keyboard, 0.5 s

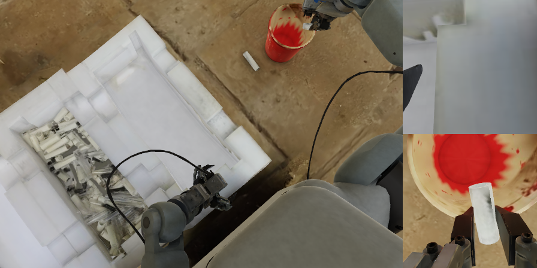R 352 1132 603, -13 98 16, 23 -12 97, 20. L 70 1144 116, 53 74 42, 62 0 -79, 101. Camera 1331, 0 98 22, 100 0 0

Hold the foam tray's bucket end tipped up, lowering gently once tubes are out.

R> a28 r3 w11 e1 j1 x20 L> d1 f12 w1 k1 j1
